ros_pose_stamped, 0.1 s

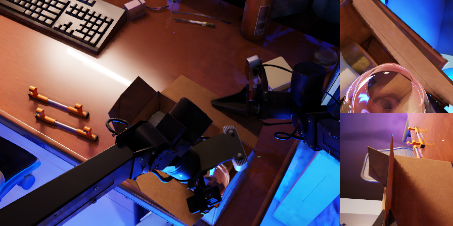R 467 -70 131, 9 99 -8, 14 -9 -99, 3. L 301 -49 130, 12 -49 -87, -97 -26 1, 74. Camera -5 6 874, 52 3 -86, 2 -100 -2
right_pose: {position: {x: 0.4672, y: -0.0698, z: 0.1307}, orientation: {x: -0.735, y: -0.023, z: -0.080, w: 0.673}}
right_gripper: {position: 0.0028}
left_pose: {position: {x: 0.3013, y: -0.0491, z: 0.1299}, orientation: {x: 0.767, y: -0.587, z: 0.201, w: 0.163}}
left_gripper: {position: 0.0738}

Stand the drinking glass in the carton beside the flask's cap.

right_pose: {position: {x: 0.4673, y: -0.0700, z: 0.1307}, orientation: {x: -0.735, y: -0.024, z: -0.081, w: 0.673}}
right_gripper: {position: 0.0000}
left_pose: {position: {x: 0.2985, y: -0.0502, z: 0.1213}, orientation: {x: 0.767, y: -0.588, z: 0.196, w: 0.169}}
left_gripper: {position: 0.0327}
